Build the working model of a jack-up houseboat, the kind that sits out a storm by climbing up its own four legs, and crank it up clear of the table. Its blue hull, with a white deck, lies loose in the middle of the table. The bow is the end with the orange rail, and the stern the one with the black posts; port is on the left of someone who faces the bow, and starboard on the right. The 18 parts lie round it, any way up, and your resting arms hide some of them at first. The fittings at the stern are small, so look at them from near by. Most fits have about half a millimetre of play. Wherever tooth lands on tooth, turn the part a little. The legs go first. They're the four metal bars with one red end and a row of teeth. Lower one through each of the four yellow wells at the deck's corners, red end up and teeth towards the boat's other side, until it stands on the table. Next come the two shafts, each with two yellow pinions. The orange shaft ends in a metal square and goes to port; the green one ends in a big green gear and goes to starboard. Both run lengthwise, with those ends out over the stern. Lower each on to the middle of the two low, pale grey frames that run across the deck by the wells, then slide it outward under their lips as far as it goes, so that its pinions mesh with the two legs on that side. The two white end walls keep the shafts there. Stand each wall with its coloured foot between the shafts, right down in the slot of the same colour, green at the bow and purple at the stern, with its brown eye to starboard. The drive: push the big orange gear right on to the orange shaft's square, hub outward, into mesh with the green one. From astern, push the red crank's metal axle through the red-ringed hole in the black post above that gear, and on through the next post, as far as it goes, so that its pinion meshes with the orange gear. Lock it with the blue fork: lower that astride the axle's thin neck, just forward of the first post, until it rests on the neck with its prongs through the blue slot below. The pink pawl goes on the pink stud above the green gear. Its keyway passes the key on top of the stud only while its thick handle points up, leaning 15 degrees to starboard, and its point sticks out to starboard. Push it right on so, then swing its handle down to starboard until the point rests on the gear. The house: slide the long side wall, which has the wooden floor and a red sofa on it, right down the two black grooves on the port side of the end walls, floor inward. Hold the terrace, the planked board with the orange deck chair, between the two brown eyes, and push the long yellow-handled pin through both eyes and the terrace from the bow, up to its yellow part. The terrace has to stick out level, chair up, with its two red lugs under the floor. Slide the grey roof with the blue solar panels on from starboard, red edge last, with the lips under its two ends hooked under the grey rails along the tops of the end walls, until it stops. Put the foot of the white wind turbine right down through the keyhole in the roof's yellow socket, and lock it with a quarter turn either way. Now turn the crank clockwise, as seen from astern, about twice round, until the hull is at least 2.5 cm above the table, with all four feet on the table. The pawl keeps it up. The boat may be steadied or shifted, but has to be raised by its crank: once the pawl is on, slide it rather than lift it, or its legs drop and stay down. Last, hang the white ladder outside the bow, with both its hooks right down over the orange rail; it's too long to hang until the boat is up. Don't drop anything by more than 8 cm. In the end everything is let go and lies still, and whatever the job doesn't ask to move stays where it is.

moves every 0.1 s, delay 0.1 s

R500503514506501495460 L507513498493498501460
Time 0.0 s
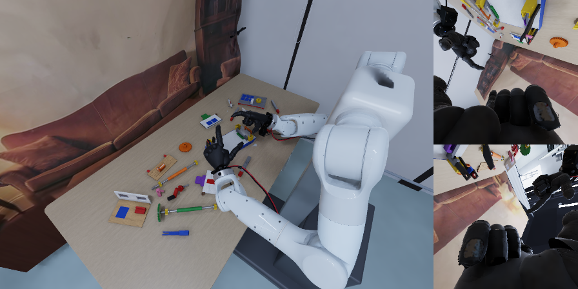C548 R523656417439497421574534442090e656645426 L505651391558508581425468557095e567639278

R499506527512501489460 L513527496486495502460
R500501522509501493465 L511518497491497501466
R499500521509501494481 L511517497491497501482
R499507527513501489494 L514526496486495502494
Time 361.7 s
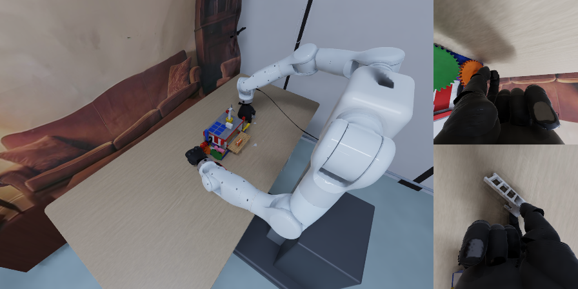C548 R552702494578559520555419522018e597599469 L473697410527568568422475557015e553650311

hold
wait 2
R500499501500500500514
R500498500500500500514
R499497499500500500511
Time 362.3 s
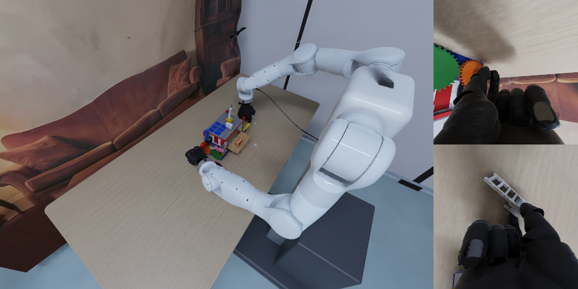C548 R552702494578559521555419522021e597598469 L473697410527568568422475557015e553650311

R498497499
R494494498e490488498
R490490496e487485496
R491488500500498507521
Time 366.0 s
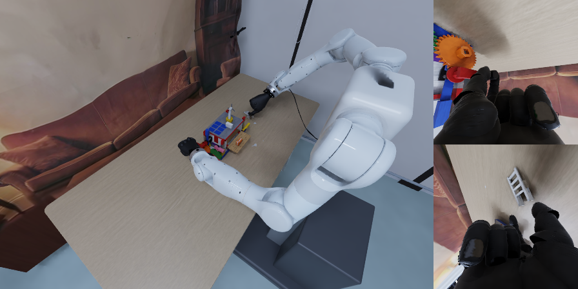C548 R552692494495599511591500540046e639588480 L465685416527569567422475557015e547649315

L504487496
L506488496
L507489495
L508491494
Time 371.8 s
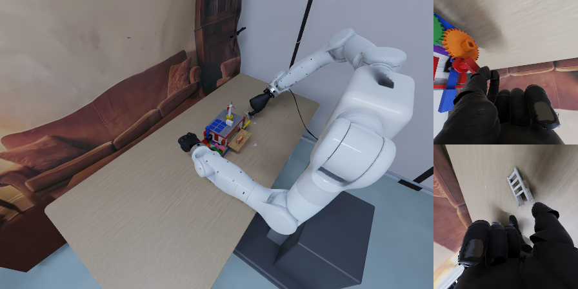C548 R552692494495599511591500540046e639588480 L468676414527569567421475557014e550649313

L510491494
L510493493
L511494493
L511497493
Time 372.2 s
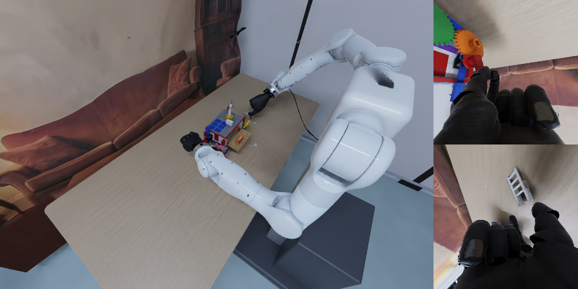C548 R552692494495599511591500540046e639588480 L471674412527569568421475556014e553650311

L511499492
L512502492
L512504492
L511506493
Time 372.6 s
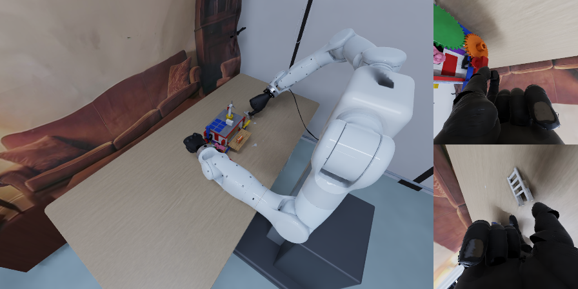C548 R552692494495599511591500540046e639588480 L475673409526568568421474556014e557650308

L510508493
L510510493
L509513493
L507514495
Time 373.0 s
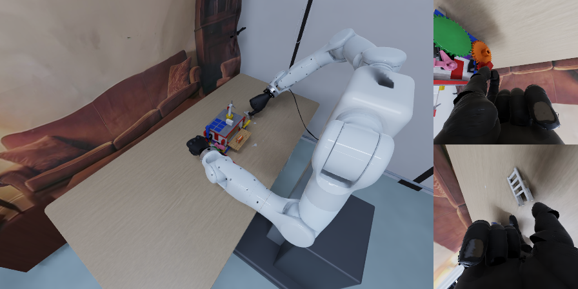C548 R552692494495599511591500540046e639588480 L478675407526568569422473556014e560650305

L507516495
L506518496
L506521496
L502516498
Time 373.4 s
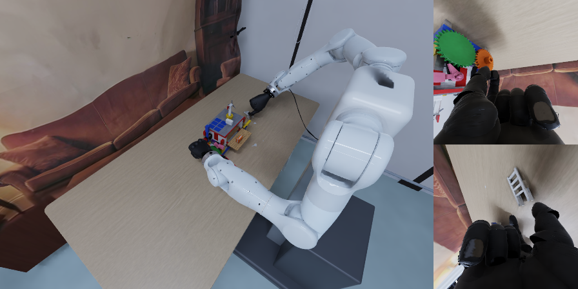C548 R552692494495599511591500540046e639588480 L480681406527568568422474557014e561650304

L500512500
L498512501
L497512502
L495511504
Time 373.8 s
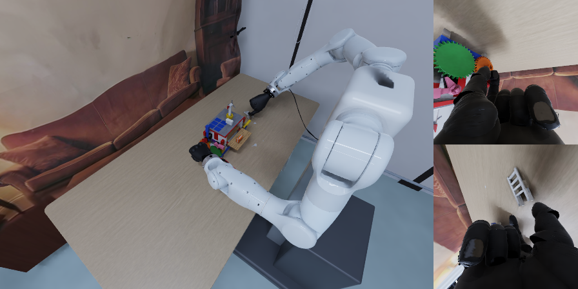C548 R552692494495599511591500540046e639588480 L479685406527568568422474556014e561650305

L494510504
L494508505
L493507505
L492506506
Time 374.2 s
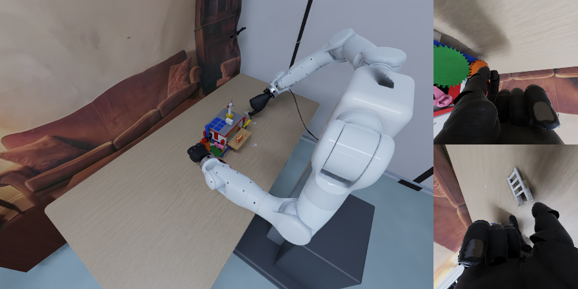C548 R552692494495599511591500540046e639588480 L476688408527568568422474556014e557650308

L491505507
L491503507
L491502507
L492500506
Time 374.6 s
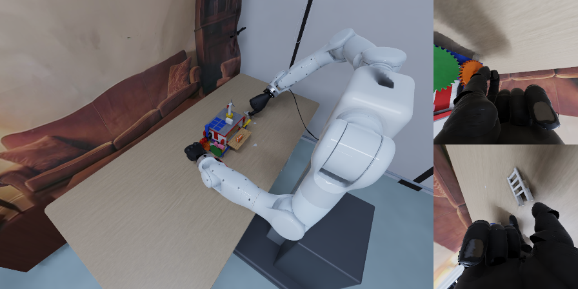C548 R552692494495599511591500540046e639588480 L473689411527568568422474557014e554650310

L493499505
L494499504
L493496504
L492493505
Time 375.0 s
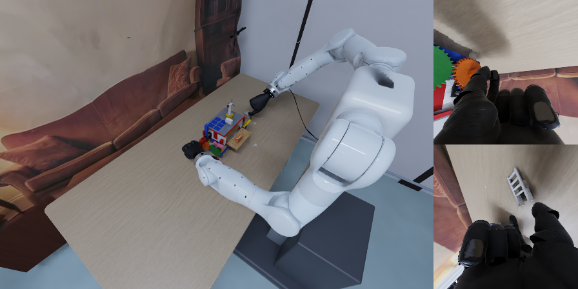C548 R552692494495599511591500540046e639588480 L470689413527569568422475557014e551649313

L494494504
L497496502
L499498501
L500498500
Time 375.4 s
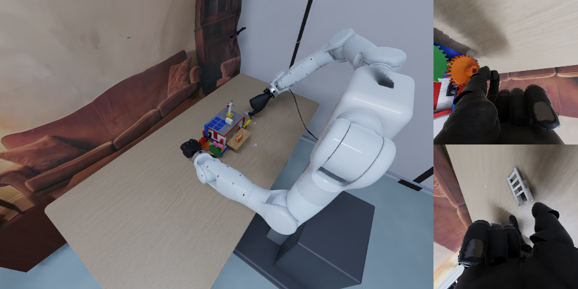C548 R552692494495599511591500540046e639588480 L468688414527569567422475557014e550649314

L500498500
L499498500
hold
L500499500500500500525
L500500500500500500525
L500500500500500500516
hold
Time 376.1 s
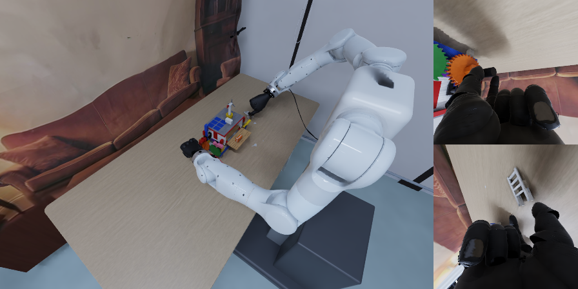C548 R552692494495599511591500540046e639588480 L468687414527569568422475557033e550649314

hold
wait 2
R498509502503502501500
R497517503505505502500
R498516499503504501500
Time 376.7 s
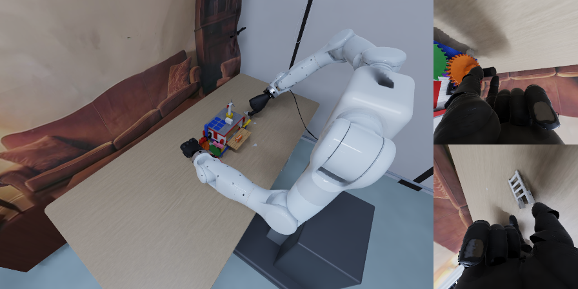C548 R551695495494599515593500537046e638589480 L468687414527569568422475557033e550649314

R498513499502502501500
R497511501502502502500
R498511501502502501500
R499509501
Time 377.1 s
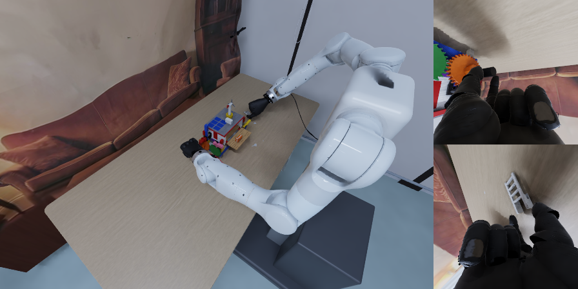C548 R551699496492598518594501534046e636592480 L468687414527569568422475557033e550649314

R498508500
R498508501
R498507500
R498507501
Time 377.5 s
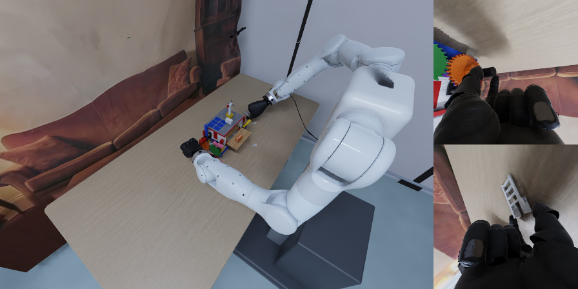C548 R550703496493598519594500533046e634594479 L468688414527569568422475557033e550649314

R499505500
R499502499500500501488
R498500499500500501488
hold
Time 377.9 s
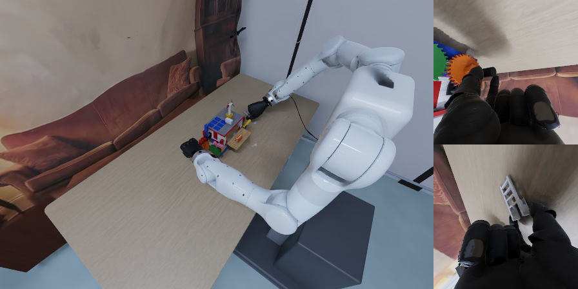C548 R550704497492598520594501533036e633595479 L468688414527569568422475557033e550649314

hold
hold
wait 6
R500500500500500500465
R500500500500500500465
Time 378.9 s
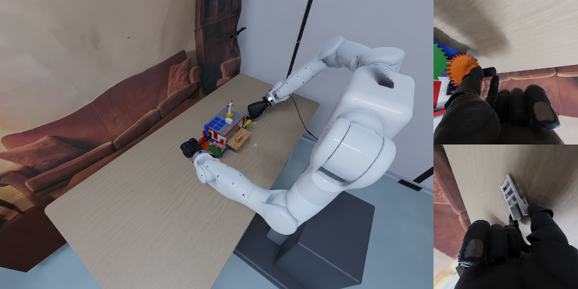C548 R550704497492598519594501533029e633595479 L468688414527569568422475557033e550649314

R500500500500500500474
R500500500500500500474
R500500500500500500474
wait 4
R499486499498502500490 L497492492
R498472498496503500490 L494483483
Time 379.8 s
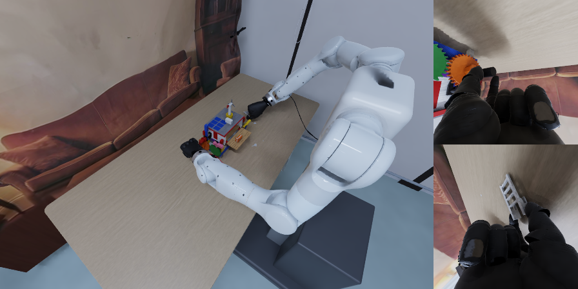C548 R550703495493598518594501533029e634594479 L468687413528569567422476557033e550649313

R494472498492506502490 L495477478501502499500
R490481494487509503490 L500477478502504498500
R491488492485510503490 L511480482504508495500
R492490493486510503490 L520484487506511491500
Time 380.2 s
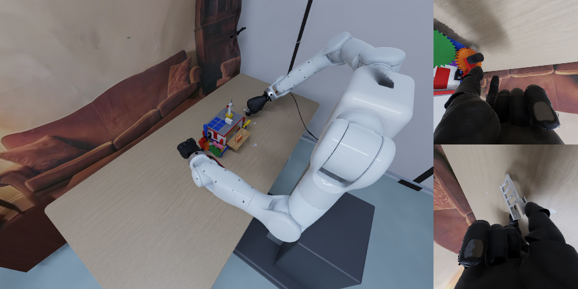C548 R546694493491600502598509520029e637591480 L470678405536564568425477562033e550648307

R494492492486509502490 L523486488506512490500
R493492492485509502490 L523486488505512491500
R492491493485510502490 L523486488505512491500
R493491493486510502490 L523486489506512491500
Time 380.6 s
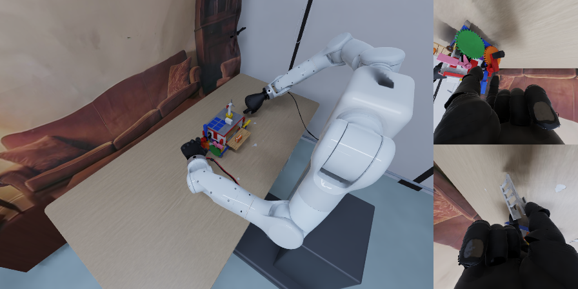C548 R543690490486597481599515503029e638592479 L480671401557551564434482573033e548647302

R493491493486510502490 L522487489506512491500e485490478
R494492492485510501490 L523488488505512491500e482487475
R493492492485510502490 L515496492502508495500
R493492492486509502490 L506502498500503498500
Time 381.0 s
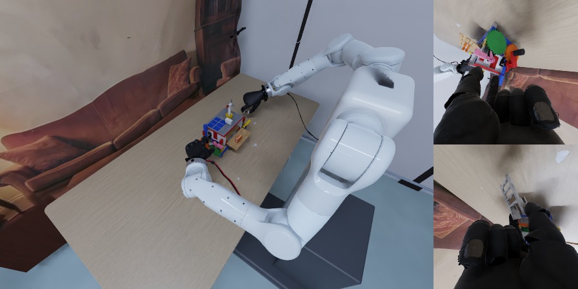C548 R539686486479590463597517485029e639593479 L488666397571539558444482581033e543644296

R494493492486509502490 L502502500
R493492493485510502490 L500500501e493494491
R494492492485510501490 Le491493489
R494492491486509501490e507506498
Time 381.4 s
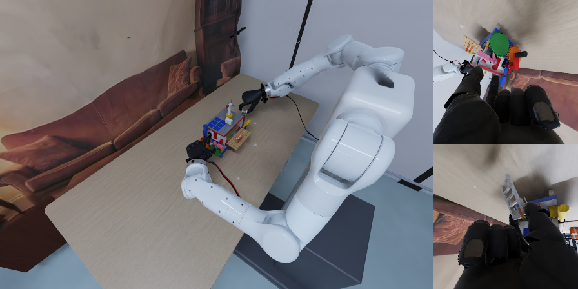C548 R536683484471581449594515470029e639594479 L488667397572539558444483581033e542643294

R493492491485509502490e506507498
R493492492485510502490
R493492492486510502490 Le492493490
R493492491486509502490 Le491492488
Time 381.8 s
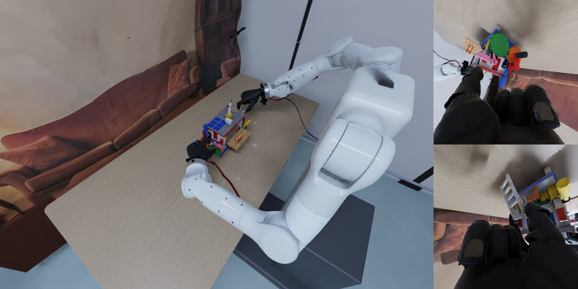C548 R533679480460567437588509454029e641596478 L488666397572538558444483581033e541642293

R494493491485509502490
R494494491486509502490
R497497494492505501490
R498502495497502500490
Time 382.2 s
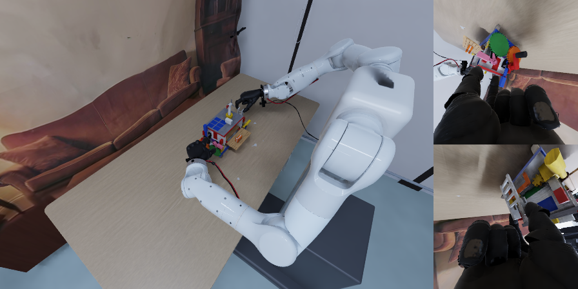C548 R530676477450552431581500441029e641598478 L489667397572539557444483581033e539640291

R497505496498501500490 Le493492491
R497507495498501500490 Le492492490
R497506497
R498506497498501500490
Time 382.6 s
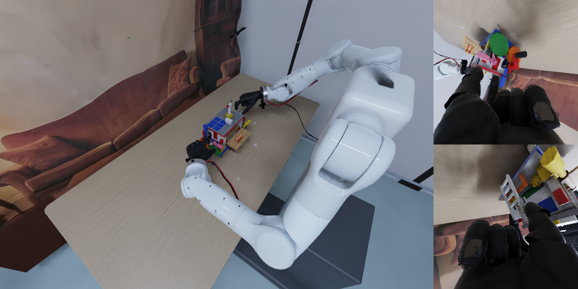C548 R529679475449550431580499440029e640599478 L488667397572539557444483581033e537639289

R497506496
R498505497
R499502499 Le495494494
Le496495494
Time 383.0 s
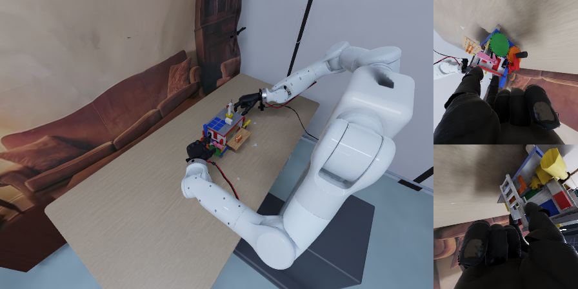C548 R528680474448549430580498440029e639600477 L488667397572539558444483581033e537638289

hold
hold
hold
R501502499
R501503499499501499490
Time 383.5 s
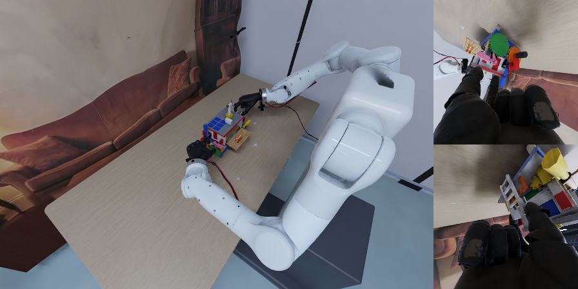C548 R528680474448549430580498439029e638600477 L489667397572539557444483581033e536638288

R500504498
R500505497
R499505497
R499504500
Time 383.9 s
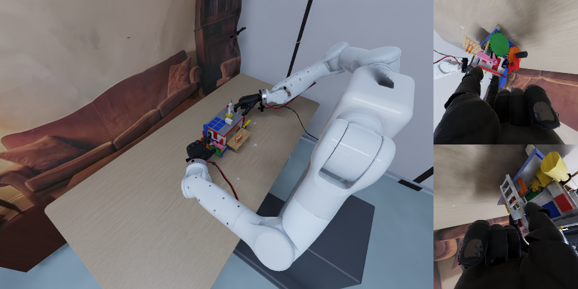C548 R527682473448549430579497439029e638601477 L488667397572539557444483581033e536637288

R498503500
R498503499
R497502498
R497503499
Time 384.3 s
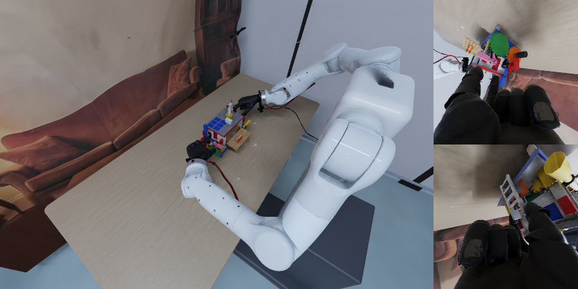C548 R527683473448549430579497439029e637602477 L488667397572539557444483581033e536637288

R499503500
R501503499
R502504499
R502504500
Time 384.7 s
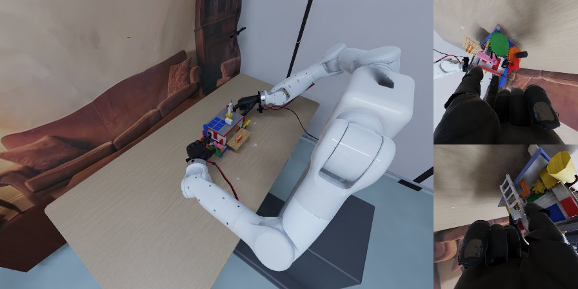C548 R526684473447549430579497439029e636602477 L488667397572539557444483581033e536637288

R501503500
hold
hold
hold
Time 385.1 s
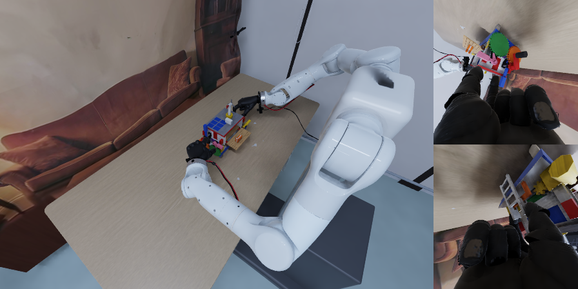C548 R526685473448549430579497439029e636603477 L488667397572539557444483581033e536637288

hold
R501502499
R501503499
R502504500
R502504500
R501502500
hold
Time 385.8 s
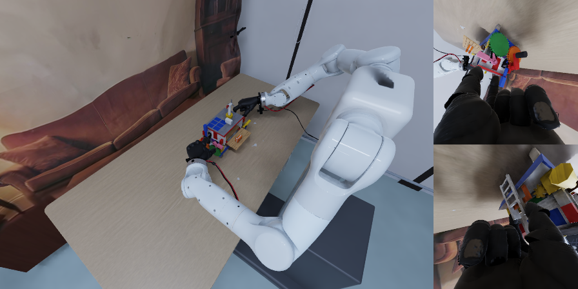C548 R527686473448549430579497439029e636603477 L488667397572539557444483581033e536637288

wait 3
R500501500
R500501500500500500515
R500501500500500500515
R501501500500500499512
hold
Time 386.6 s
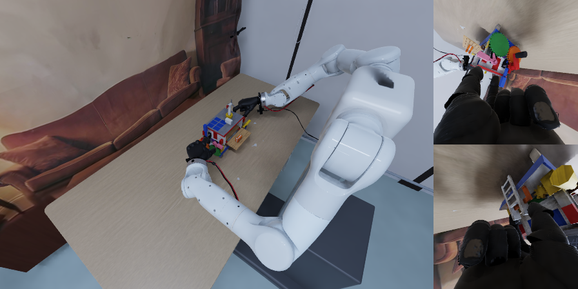C548 R527686473448549430579497439037e636603477 L488667397572539557444483581033e536637288

hold
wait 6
R504490506
R508480512
R509477515495500498500
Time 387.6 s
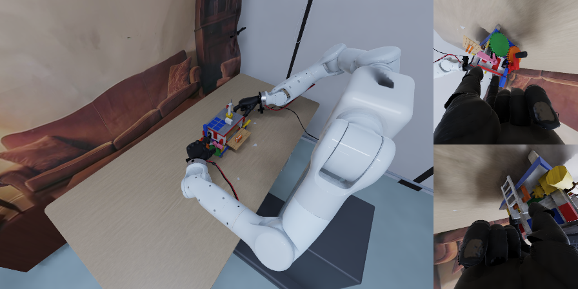C548 R528684474449550430579496439038e637602477 L488667397572539557444483581033e536637288

R509479512490500496500
R507486511487500495500
R506493510485500495500
R506501510486500494500
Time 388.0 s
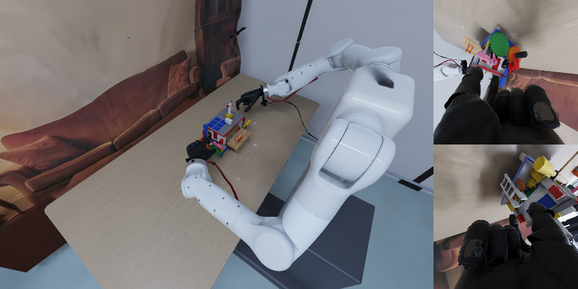C548 R532678479452540422578480441038e641597478 L488667397572539557444483581033e536637288

R506505510486499493500
R506509508485499494500
R505510510487500494500
R504510506492500496500
